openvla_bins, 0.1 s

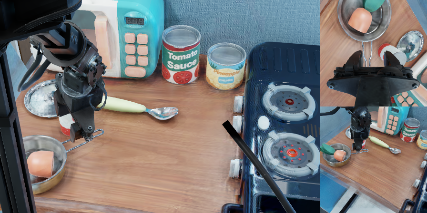R -125 21 746, -19 50 85, -50 -79 36, 36. Camera 590, 0 -74 -67

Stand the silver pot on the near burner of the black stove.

128 128 128 128 128 128 176
